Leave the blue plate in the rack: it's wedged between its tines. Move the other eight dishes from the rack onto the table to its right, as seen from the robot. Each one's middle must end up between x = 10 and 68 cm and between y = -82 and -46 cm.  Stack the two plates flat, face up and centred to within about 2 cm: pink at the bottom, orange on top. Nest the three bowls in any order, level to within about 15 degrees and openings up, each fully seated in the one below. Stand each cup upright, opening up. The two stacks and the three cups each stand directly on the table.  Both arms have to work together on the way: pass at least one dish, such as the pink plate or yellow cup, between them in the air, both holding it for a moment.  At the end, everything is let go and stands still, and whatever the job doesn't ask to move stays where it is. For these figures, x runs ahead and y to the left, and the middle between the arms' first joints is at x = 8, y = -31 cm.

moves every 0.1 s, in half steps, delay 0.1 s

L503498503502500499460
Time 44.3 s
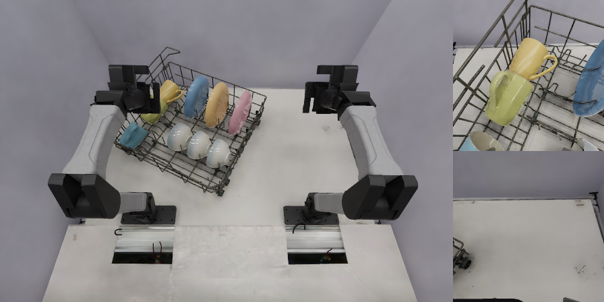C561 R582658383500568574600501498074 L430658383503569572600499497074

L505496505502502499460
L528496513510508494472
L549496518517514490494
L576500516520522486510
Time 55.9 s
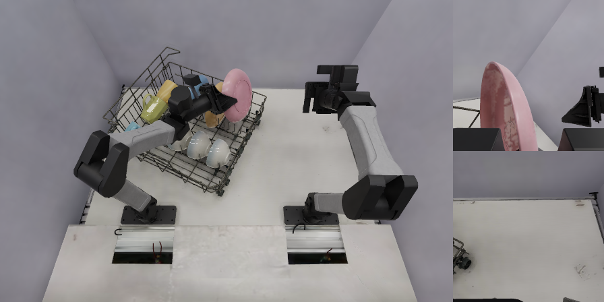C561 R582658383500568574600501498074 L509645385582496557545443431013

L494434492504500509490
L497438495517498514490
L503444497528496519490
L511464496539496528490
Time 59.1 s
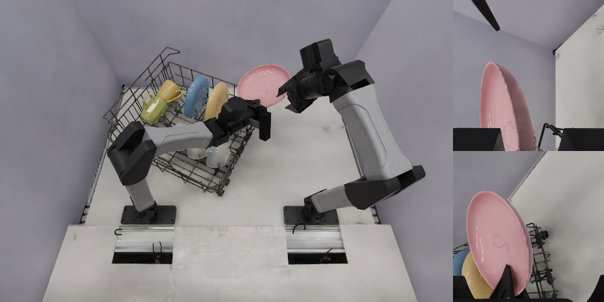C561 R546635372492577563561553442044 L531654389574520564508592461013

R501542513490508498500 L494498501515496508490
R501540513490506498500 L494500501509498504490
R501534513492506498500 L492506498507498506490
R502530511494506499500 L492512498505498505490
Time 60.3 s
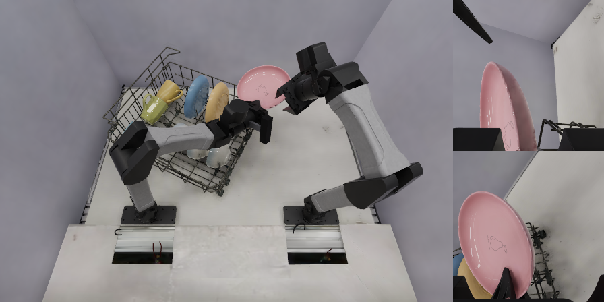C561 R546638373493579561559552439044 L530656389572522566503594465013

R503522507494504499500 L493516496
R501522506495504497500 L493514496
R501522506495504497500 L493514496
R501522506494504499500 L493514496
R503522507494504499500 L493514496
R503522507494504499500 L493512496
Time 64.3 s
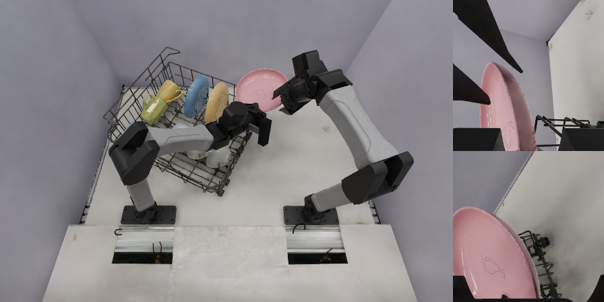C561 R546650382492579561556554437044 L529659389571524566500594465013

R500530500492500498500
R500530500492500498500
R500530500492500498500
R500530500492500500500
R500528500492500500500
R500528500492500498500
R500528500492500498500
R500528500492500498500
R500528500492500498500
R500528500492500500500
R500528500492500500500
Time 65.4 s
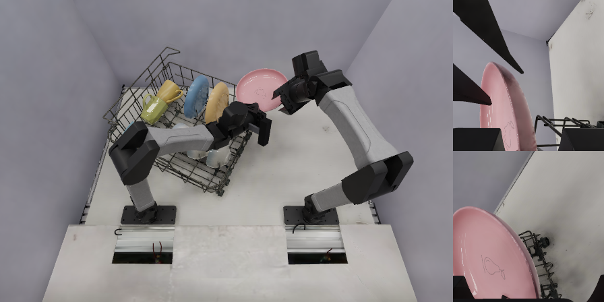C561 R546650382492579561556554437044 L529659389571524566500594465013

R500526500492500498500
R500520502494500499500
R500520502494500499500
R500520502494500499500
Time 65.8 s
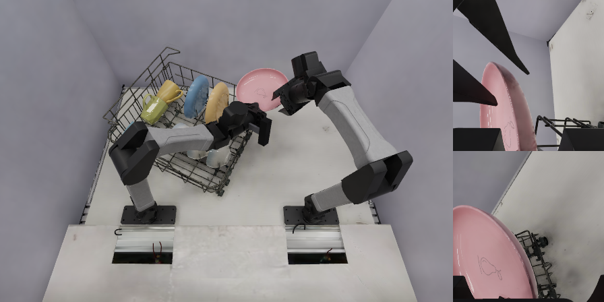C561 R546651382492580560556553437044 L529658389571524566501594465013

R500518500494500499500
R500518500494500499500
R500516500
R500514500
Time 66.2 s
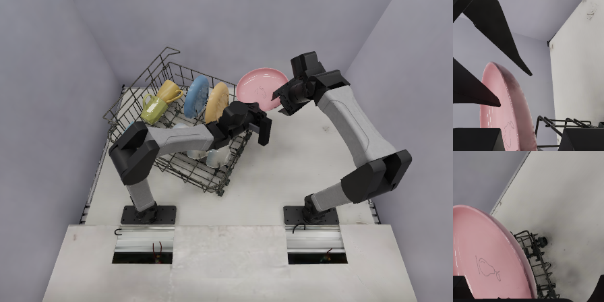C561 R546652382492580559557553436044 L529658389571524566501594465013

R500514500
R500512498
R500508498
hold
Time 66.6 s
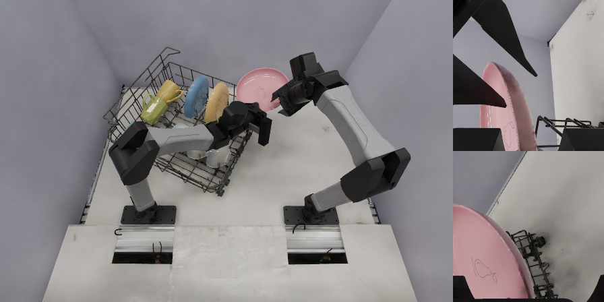C561 R546653382493581558557551436044 L529658389571524566501594465013

hold
hold
R500500500500500502460
R500500500500500502460
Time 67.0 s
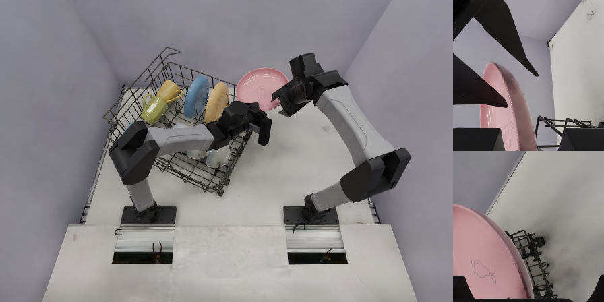C561 R546654382493581558557551436037 L529658389571524566501594465013

R500500500500500502470
R500498500500500500491
hold
hold
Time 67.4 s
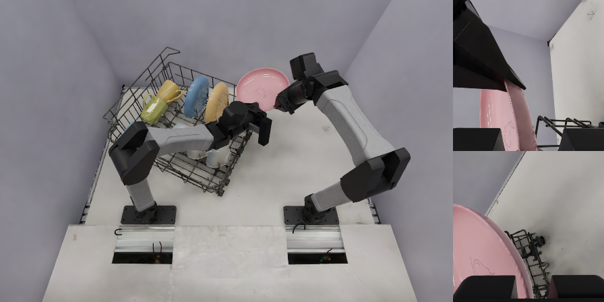C561 R546654382492581558557551435004 L529658389571524566501594465013

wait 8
L500502500500500500524
L500502500500500500524
R500496502501500502496 L498506500498500501523
R499488506505500503496 L497514497
R496480509509500504496 L490516491495500505500
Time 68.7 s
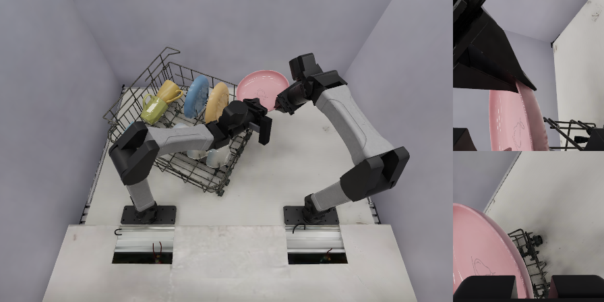C561 R546655382493582556557550435004 L530657389572522566502594466038

R495476511511500505496 L483510486495500505500
R495476513511500505496 L464504469495500505500
R495474513513500505496 L446496452495500505500
R498474518513502505496 L430494438495500505500
R502474519513502505496 L427498435493498504500
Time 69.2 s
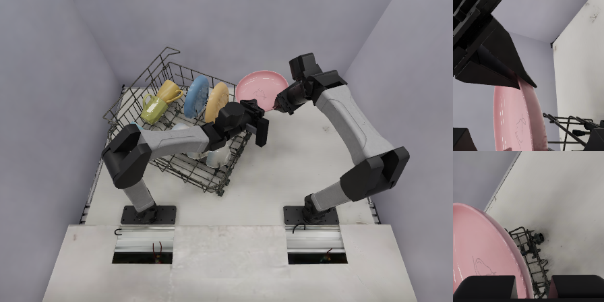C561 R544654382490582557556552435004 L525653384573521565503594466038

R520472536517510506496 L428516448485498501500
R537472554521518507496 L430532459478498499500
R553472570524524512496 L439556479468498497500
R560474578525526514496 L448576494460498497500
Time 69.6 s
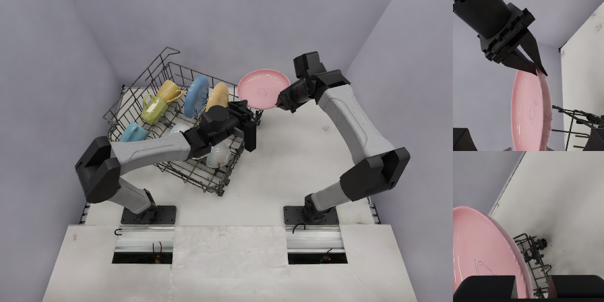C561 R548653385492580559552554434004 L517646377574516565510594467038

R564480579523526516496 L453584505455498498500
R563494570519522517496 L455582506454498495495
R561504566516520518496 L457574500454500493495
R562510560514518518496 L457568498455502489500
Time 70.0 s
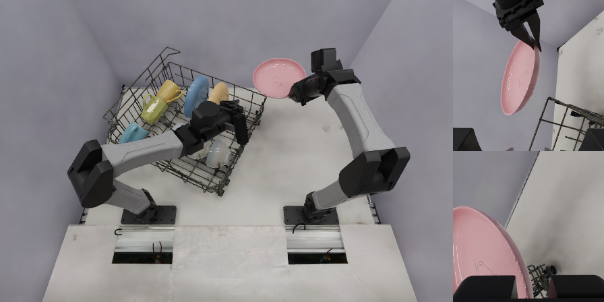C561 R561653395498576565540560431004 L511648380574518565518588455032

R540502548515512516496 L467566492462502495500
R537510542513510515496 L467566490460502495500
R540520538513510515496 L468568488458502494500
R550532539510512517496 L463566489455502491500
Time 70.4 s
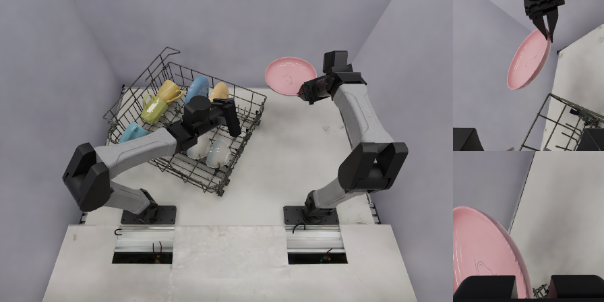C561 R571657400500575566529563428004 L507648382576518563527579445032

R543528535509512514496 L465562492463500493500
R540532532507512512496 L466562488461502493500
R534536529509510512496 L469562484459502492500
R541546526507510512496 L462562485455502489500
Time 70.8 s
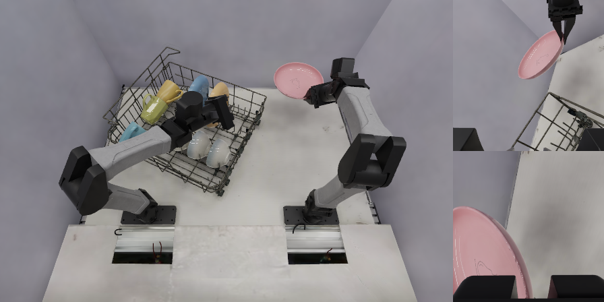C561 R579665403501577564521562424004 L503647383576517562534571438032

R536538523508510510496 L468562486461502493500
R537542519506512510496 L469562482459502492500
R533544518508510508496 L470562480457502490500
R536554515508512510496 L465564482453502489500
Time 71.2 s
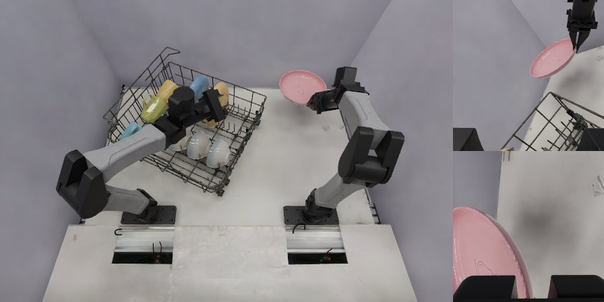C561 R586675403502579561515560421004 L499647384578516561541561432032

R531544516506510508496 L470562480459500492500
R528546511507510506496 L470562479457502490500
R526546512509510506496 L469564476453502489500
R526552510509510504496 L462564477452500487500
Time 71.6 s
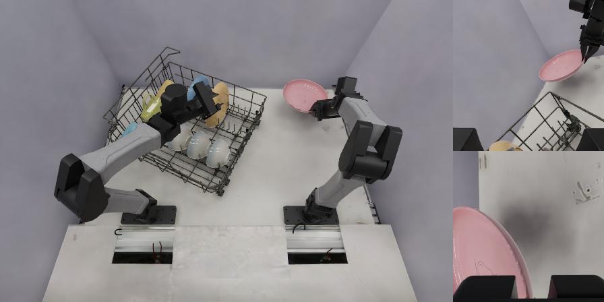C561 R591686402503582557509557418004 L495647384579515560546549426032

R523562507507510506496 L454568477444498483500
R517562508507506504496 L453572472439500479500
R508542510510504502496 L451580472434498476500
R505522514512502503496 L452584468432498474500
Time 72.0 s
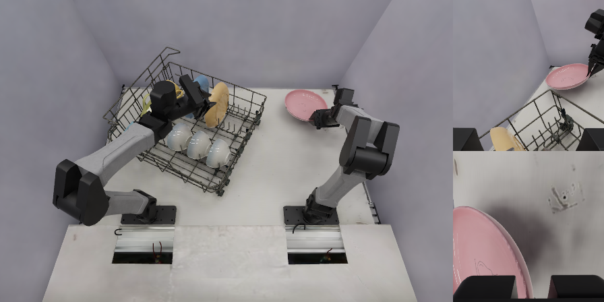C561 R593698399504584554504554416004 L488647385579515559553532421032

R504500519514502501496 L453590462430498473500
R505488522514502501496 L454590460430498473500
R504496511508502502496 L456586461430498473500
R500508500501502502496 L456586459431496471500
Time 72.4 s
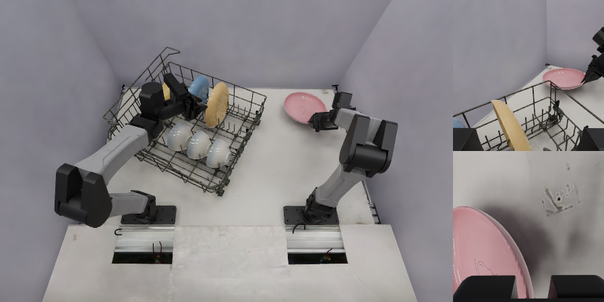C561 R594701399504584554504554416004 L479653384579518559559505420032

R500508498 L460588460433496472500
R500506500 L466590463436494475500
L481572469451496482500
L498566481460498486500
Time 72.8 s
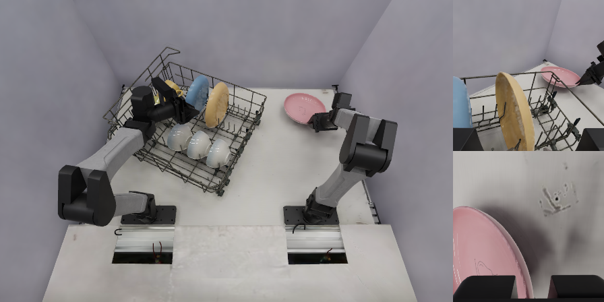C561 R594702399504584554504554416004 L472660382578521559562479424032

L508566492465498490500
L509568498469498493500
L511564496472498496500
R503496505 L514556491478500497500
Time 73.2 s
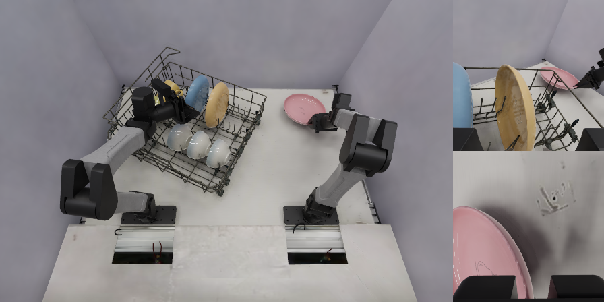C561 R594703398504585553503553415004 L473663384579522558562470427032

R503494507 L516550492480500499500
R501492506 L512550493482500500500
R499494506 L506550493481498502500
R497494503 L502546492481498502500
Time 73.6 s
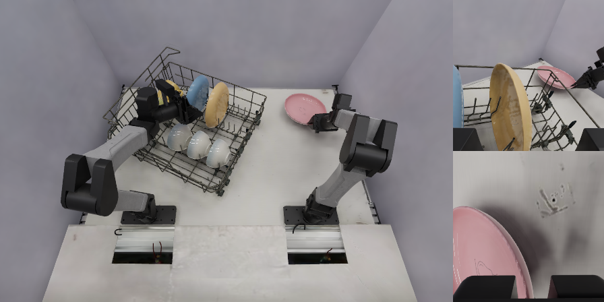C561 R594703399504584554502554416004 L476664384580521556560469426032

R497494503 L499538494485498501500
R497494503 L499534494487498501500
R497494503 L499534494485498501500
R497496503 L497536493485498501500
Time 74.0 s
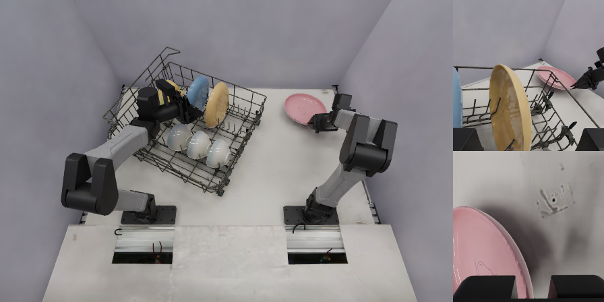C561 R594703399504584554502554416004 L476664384580521556560469426032

R499496504 L497538493484498500500
R500496502 L497538493484498500500
R500496502 L498538491484498500500
L496540491484498500500
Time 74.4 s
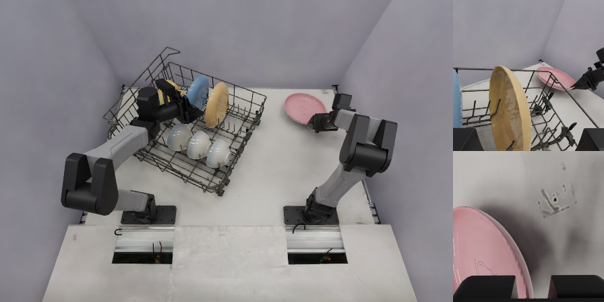C561 R594702399504584554502554416004 L476663384580520556560470426032

L496540491483498502500
L496540491483498502500
L496542491483498502500
L496542491483498502500
L496542491483498502500
L496542491483498502500
L496542491483498502500
L496540491483498502500
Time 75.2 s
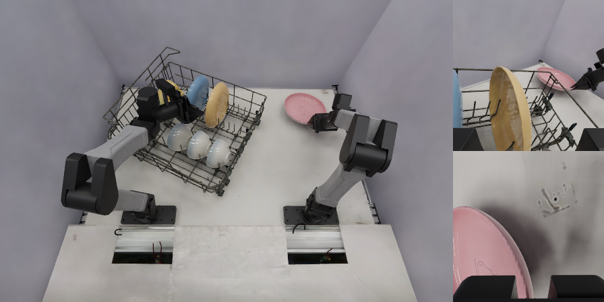C561 R594702399504584555502554416004 L476664384580520557560469426032

L496536489484498500500
L496528489487498501500
L498520491490498500500
L497518493492500500500
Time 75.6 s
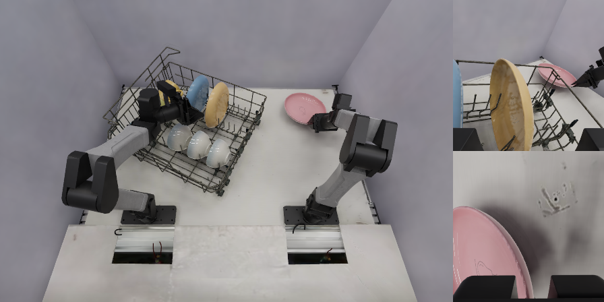C561 R594702399504584555502555416004 L476666384580523556561467428032

L497518493492500500500
L497518493492500500500
L497518493492500500500
L497516493494500501500
L497516493494500501500
L498516491494500501500
L497516493494500501500
R501502504503502497496 L497516493494500501500
R504504507506504493496 L497514493494500501500
R505510505506504491496 L497514493494500501500
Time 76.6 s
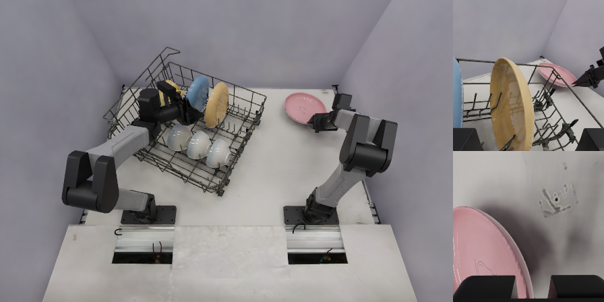C561 R594702399504583555502555417004 L476666384579523556561466428032

R505516503502506490496 L497514493494500501500
R506518501502508490496 L497514493494500501500
R503518505503508488496 L497514493494500501500
R503522503503508488496 L497514493494500501500
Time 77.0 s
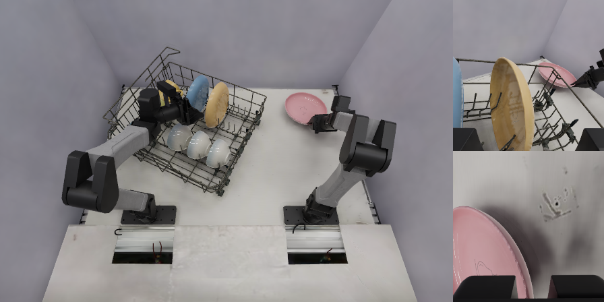C561 R595704400507582557503557418004 L476667384579523556561466428032

R503522503500508490496 L497512493
R503522503500508492496 L499508496
R503524503499506494496
R500528498497504495496
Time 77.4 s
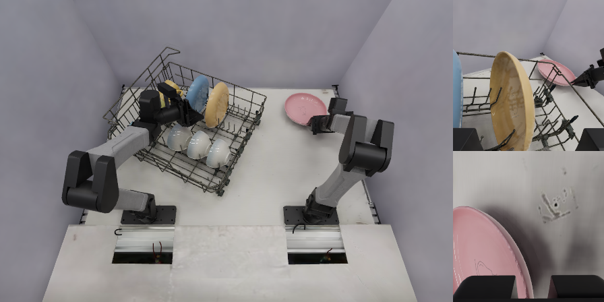C561 R595705400511580559504559419004 L476668383579525556561465429032

R501530496497504497496
R499534496495504497496
R499536496495504497496
R499536496494504499496
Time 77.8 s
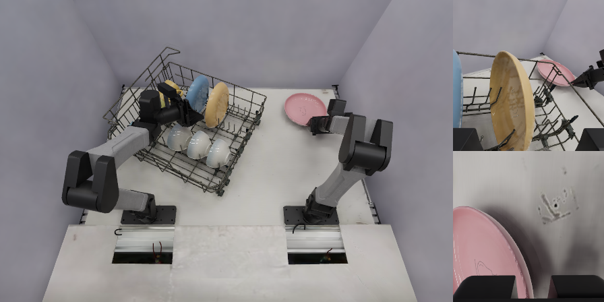C561 R595707400512580560504559420004 L476668383579525556561465429032

R499536496494504499496
R499536496494504499496
R501536496
R499536494
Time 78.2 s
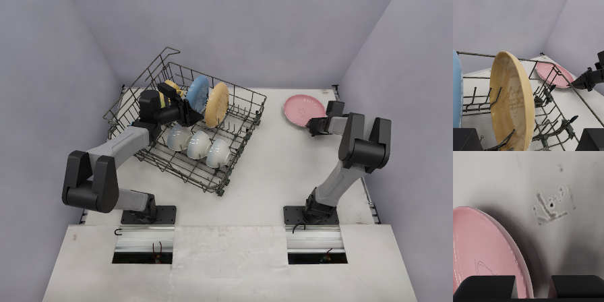C561 R594710400512580559504559419004 L476668383579525556561465429032

R499536494
R499536494
R501536496
R499538494
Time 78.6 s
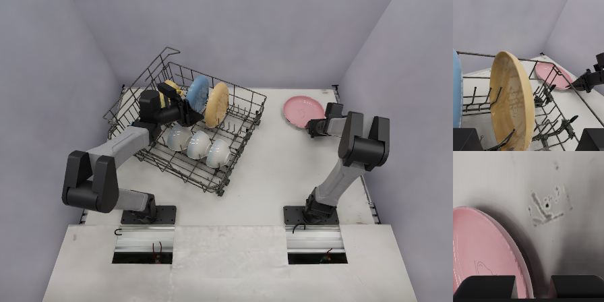C561 R595712401512579560504560420004 L476668383579525556561465429032

R498542489494502499496
R497548485490502498496
R496552483488502499496
R500500500500500500496
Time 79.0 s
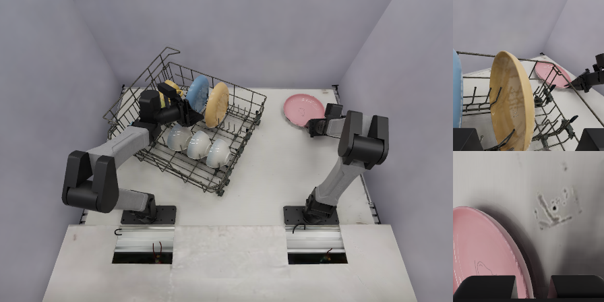C561 R595712403512577563504563422004 L476668383579525556561465429032

R500500500500500500496
R501502496
R499502498
R499504498498500500515 L501502502
R499504498498500500516 L503502507
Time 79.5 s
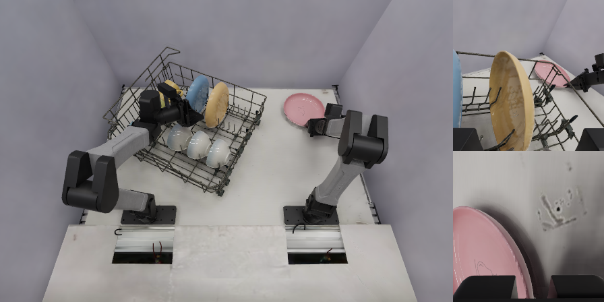C561 R595712403512576564504564423004 L476668383579525555561465429032

R499504496498500500515 L511508513500498500500
R498510489494500499500 L520508521
R499508487492500498500 L530506528
R497506487492500498500 L535500535504496499500
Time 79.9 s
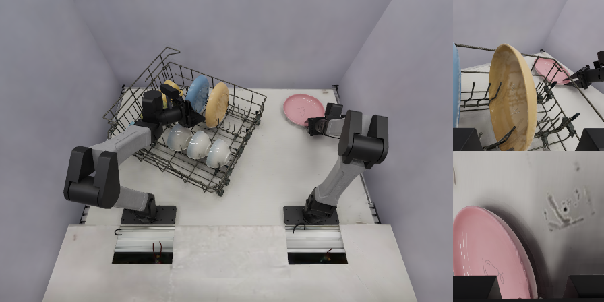C561 R595711405512575566504566425019 L478672383580527554560462430032

R497494479492500498500 L537492542509494498500
R495482470494500499500 L538482548511494498500
R492470457492500500500 L541472553515494497500
R490472446490500500500 L539468554517494498500
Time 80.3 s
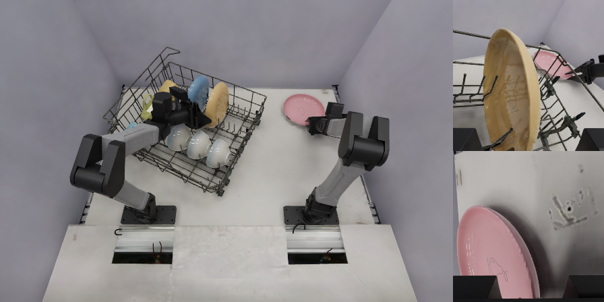C561 R595708404512573567505567426019 L484677385580530552560460431032

R490490448485500501500 L528466546515494497500
R491498453483500502500 L521468540515494497500
R492506455481500502500 L516466535513494497500
R492508457481500502500 L517468533513494497500
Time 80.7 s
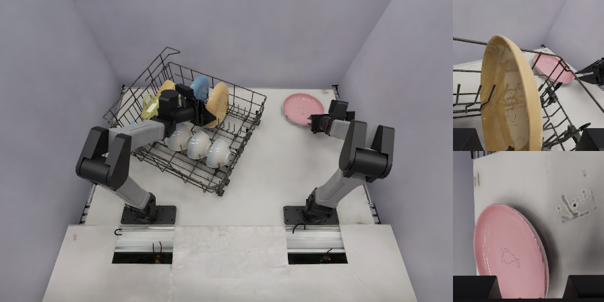C561 R594700401513572569505569427019 L487678389580529553560461431032

R495504462483500502500 L517468531513496497500
R496504466485500501500 L516468528513496497500
R495504468485500501500 L514468528513496497500
R497506470485500501500 L512466526513496497500
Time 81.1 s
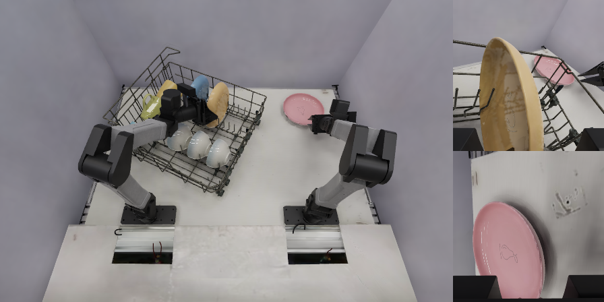C561 R594698399512573567505567426019 L489678390580529553561461431032

R498502475487500501500 L512466526513496497500
R499500479488500499500 L512464526513496497500
R498502481490500500500 L511466525511498496500
R499502485490500500500 L509466523511498498500
